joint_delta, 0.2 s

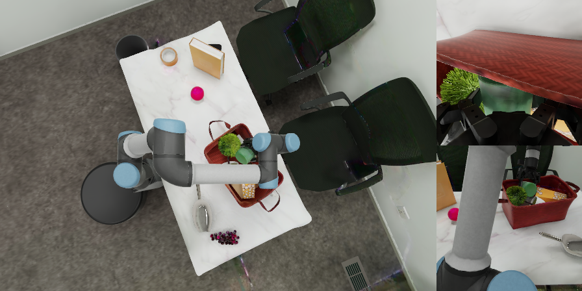R joints -206 -54 71 -73 -95 -42, 562 -147 139, -54 16 -82, 21 -92 -32, 85. Camera 383 -184 1508, 5 10 -99, 90 -43 0

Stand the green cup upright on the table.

R503495518481500502500
